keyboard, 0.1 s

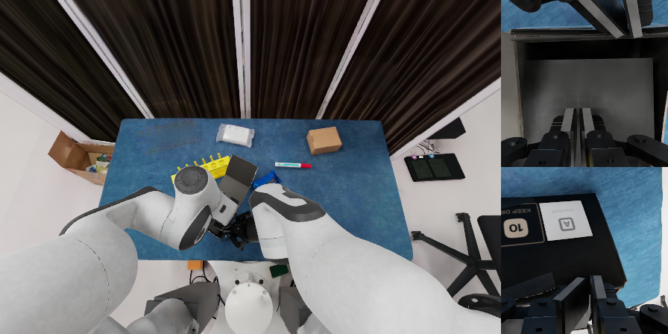R -68 778 100, -76 65 4, -28 -26 -92, 7. L -120 770 157, 1 100 -1, -50 -1 -87, 4. Camera 876, 0 92 39, 100 0 0

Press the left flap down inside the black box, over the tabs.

L> f5 w1 j1
